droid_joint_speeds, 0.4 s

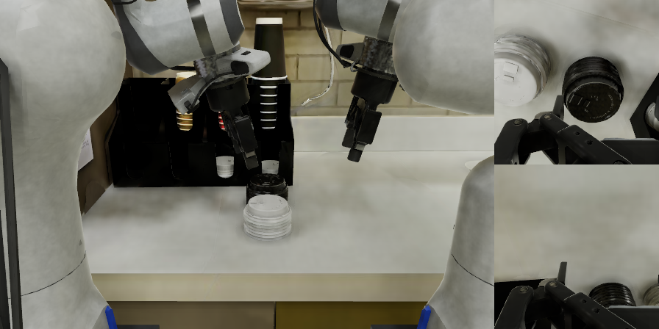R joints -10 0 13 -149 28 148 -107, 440 -179 102, 3 24 -97, -100 9 0, 87. L joints -23 1 -2 -151 -32 158 77, 421 26 97, 8 -24 -97, 96 27 2, 87. Camera -322 14 352, 94 1 -34, 1 -100 -1

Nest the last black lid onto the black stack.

[0.00, 0.00, 0.00, 0.00, 0.00, 0.00, 0.00, 0.00, 0.13, -0.19, 0.12, -0.21, 0.02, -0.04, 0.23, 0.00]
